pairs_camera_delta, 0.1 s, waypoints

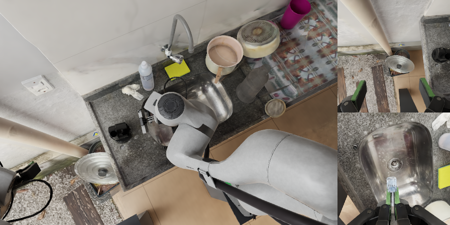R 13 20 947, 2 11 99, -27 -96 11, 8. L -434 170 690, -23 -15 96, 91 -39 15, 90. Camera 1104, 0 -28 -96

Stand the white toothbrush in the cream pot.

R: position x=+44 y=-45 z=-13 rotation rx=-0.7 ry=-6.3 rz=+4.9 grip=-8 | L: position x=+8 y=-4 z=+10
